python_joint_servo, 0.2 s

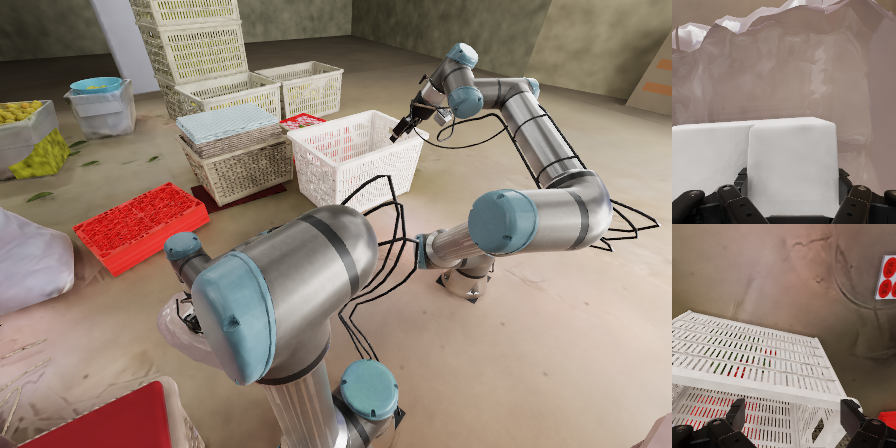R joints 45 -127 111 -96 -69 -42, 376 -349 420, 50 0 -86, -1 100 0, 87. L joints 86 -82 122 -130 -90 -21, 471 395 67, 1 0 -100, -29 96 0, 77. Camera -111 530 846, 51 -58 -64, -75 -66 1
right.servo_j([0.783, -2.222, 1.934, -1.668, -1.206, -0.727])
right.gripper.move(0.087)
left.servo_j([1.499, -1.430, 2.123, -2.273, -1.567, -0.360])
left.gripper.move(0.077)

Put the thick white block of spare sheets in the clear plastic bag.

left.servo_j([1.498, -1.431, 2.120, -2.259, -1.569, -0.360])
left.gripper.move(0.036)
